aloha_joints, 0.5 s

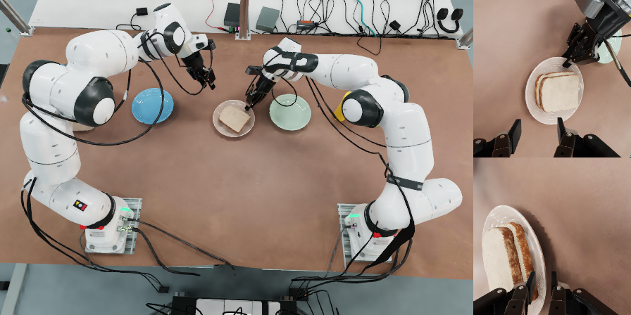R joints 20 58 17 -75 28 119 -29, 520 -36 27, -43 48 -77, 51 -58 -64, 24. L joints -27 27 1 -100 -33 117 24, 527 145 179, -26 -39 -88, -48 -74 47, 50. Camera -188 19 1185, 36 0 -93, 2 -100 1
[-0.463, 0.471, 0.018, -1.737, -0.573, 2.048, 0.418, 0.57, 0.343, 1.013, 0.293, -1.303, 0.493, 2.077, -0.506, 0.28]

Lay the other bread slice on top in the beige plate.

[-0.463, 0.463, 0.017, -1.748, -0.575, 2.050, 0.421, 0.57, 0.328, 0.981, 0.290, -1.306, 0.491, 2.046, -0.499, 0.27]
